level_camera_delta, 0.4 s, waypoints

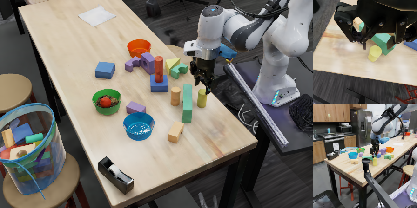R 189 888 1038, 0 100 -1, -59 0 81, 63. Camera 986, 0 69 73, 100 0 0

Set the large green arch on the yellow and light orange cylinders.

R481459491501459500501
